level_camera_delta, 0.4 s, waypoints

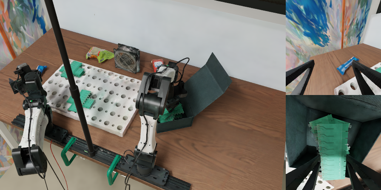R 126 958 782, 9 99 6, 47 1 -88, 59. L -574 843 869, -71 6 70, 70 6 71, 91. Camera 1050, 1 75 67, 100 -1 0

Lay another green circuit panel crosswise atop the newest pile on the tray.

R440460520504467496489 L500500500500500500501
